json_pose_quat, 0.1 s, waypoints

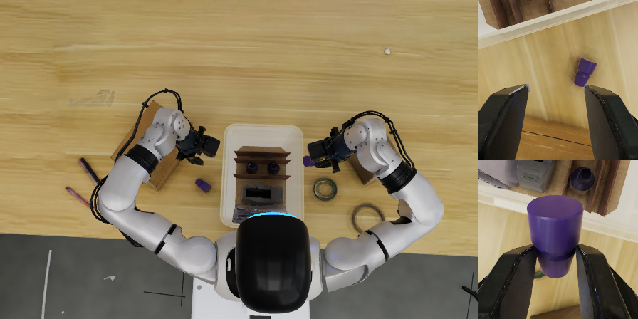R 249 -115 193, -4 40 -91, 96 26 7, 22. L 260 155 162, -9 -32 -94, -96 29 0, 33. Camera -42 50 1091, 30 2 -95, 3 -100 -1
{"right": {"position": [0.249, -0.115, 0.193], "rotation": [0.142, -0.591, -0.779, -0.152], "gripper": 0.022}, "left": {"position": [0.260, 0.155, 0.162], "rotation": [0.137, 0.587, -0.791, 0.104], "gripper": 0.033}}

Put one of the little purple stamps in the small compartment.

{"right": {"position": [0.294, -0.065, 0.183], "rotation": [0.118, -0.620, -0.754, -0.180], "gripper": 0.007}, "left": {"position": [0.239, 0.180, 0.111], "rotation": [0.116, 0.529, -0.834, 0.105], "gripper": 0.039}}
